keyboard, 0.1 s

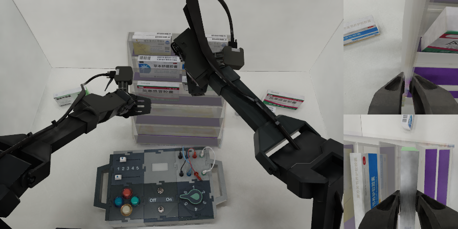R 87 583 449, 28 93 25, -3 27 -96, 17. L -134 711 430, 4 88 48, 100 -2 -5, 4. Camera 862, 0 87 50, 100 0 0

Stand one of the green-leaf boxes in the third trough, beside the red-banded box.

R> f7 w1 x5 L> x4
